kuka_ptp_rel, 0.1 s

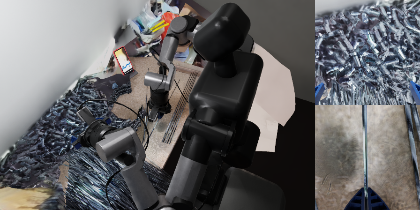R joints -97 -33 96 -108 97 -67 95, 272 -20 13, 0 0 -100, 100 5 0, 4. L joints -2 60 26 -133 -118 -71 -102, 440 322 250, 80 -21 -57, -26 -97 -1, 102. Camera -35 625 1031, 27 -55 -79, -89 -45 0

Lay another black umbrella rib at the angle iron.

R: PTP_REL {A1 -0.55, A2 -0.50, A3 -0.35, A4 -0.65, A5 -0.70, A6 -0.32, A7 0.14}
R: GRIP(0.0)
